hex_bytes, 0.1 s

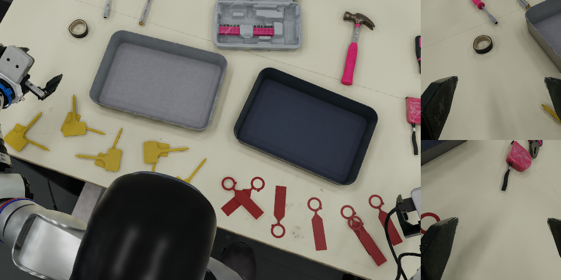R 398 834 166, 11 59 80, 87 -45 21, 82. L -340 825 426, 40 51 76, 79 23 -56, 82. Camera 925, 0 95 31, 100 0 0

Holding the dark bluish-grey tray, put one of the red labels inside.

8257A18028437FC8002C682A89C82179F7FA8522B7
